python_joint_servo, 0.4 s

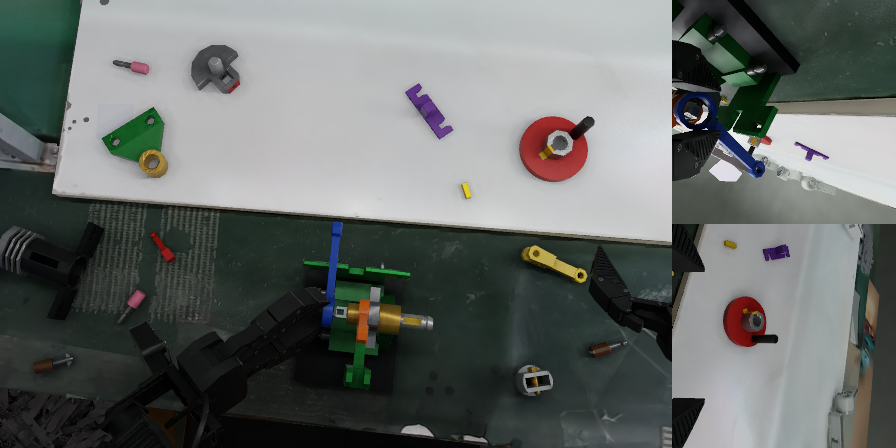R joints 29 -11 -34 -156 -6 69 43, 369 -335 116, 77 23 -60, 29 -96 0, 108. L joints 52 35 -11 -145 119 6 17, 248 38 79, 59 -72 -36, 53 1 85, 37. Camera 203 9 893, 18 2 -98, 9 -100 0
right.servo_j([0.501, -0.194, -0.598, -2.721, -0.104, 1.199, 0.748])
right.gripper.move(0.108)
left.servo_j([0.914, 0.617, -0.197, -2.533, 2.078, 0.105, 0.300])
left.gripper.move(0.037)

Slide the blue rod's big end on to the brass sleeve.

left.servo_j([0.895, 0.594, -0.231, -2.533, 2.053, 0.094, 0.321])
left.gripper.move(0.000)
